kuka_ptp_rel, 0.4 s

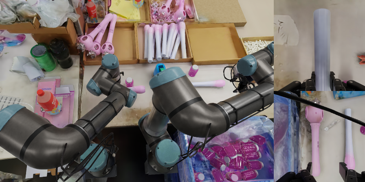R joints 23 -87 99 -98 -88 23, 318 -563 249, -1 8 -100, 100 -1 -1, 59. L joints 57 -97 131 -125 -91 57, 384 73 112, 0 -2 -100, 100 0 0, 29. Camera -120 12 1146, 43 -5 -90, -6 -100 3

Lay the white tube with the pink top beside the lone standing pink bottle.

R: GRIP(58.3)
L: PTP_REL {A1 0.04, A2 2.34, A3 1.71, A4 -4.04, A5 -0.01, A6 0.04}
L: GRIP(0.1)
